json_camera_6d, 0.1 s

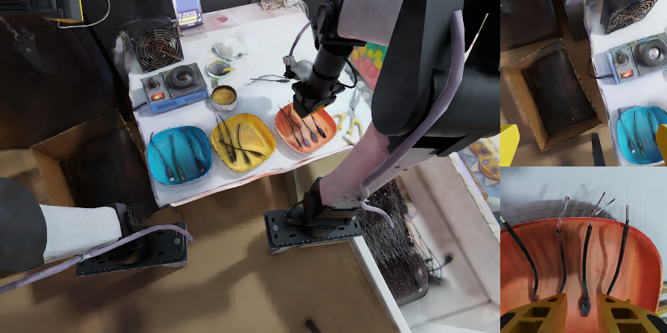R 142 -135 615, -8 43 90, 86 -43 28, 20. L -298 -204 333, -14 -8 99, 99 -9 13, 94. Camera 552, 7 -40 -91
{"right": {"position": [0.142, -0.135, 0.615], "rotation": [-0.507, -0.794, 0.336, 0.858, -0.430, 0.280], "gripper": 0.020}, "left": {"position": [-0.298, -0.204, 0.333], "rotation": [-0.083, -0.992, -0.092, 0.987, -0.094, 0.129], "gripper": 0.094}}

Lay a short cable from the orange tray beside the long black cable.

{"right": {"position": [0.142, -0.135, 0.615], "rotation": [-0.504, -0.795, 0.337, 0.860, -0.427, 0.279], "gripper": 0.020}, "left": {"position": [-0.298, -0.204, 0.333], "rotation": [-0.083, -0.992, -0.093, 0.987, -0.094, 0.129], "gripper": 0.094}}
